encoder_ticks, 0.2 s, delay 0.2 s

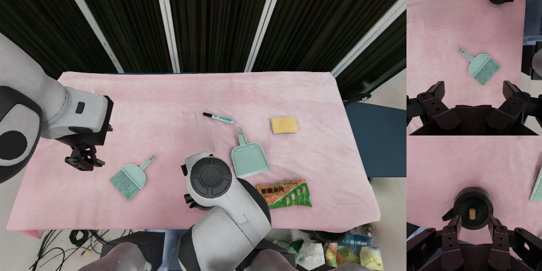R joints 43 -19 1 -168 1 149 -26, 241 -21 125, 0 0 -100, 41 -91 0, 41. L joints -1 -40 1 -152 -1 112 44, 331 248 309, -1 -3 -100, -100 -2 1, 85. Camera 190 -10 757, 37 1 -93, 4 -100 0
2535,1832,2059,139,2056,3744,1753,41,2041,1591,2060,314,2041,3317,2548,85

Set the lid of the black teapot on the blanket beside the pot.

2543,1838,2048,135,2048,3753,1744,41,2041,1591,2060,314,2041,3317,2548,85
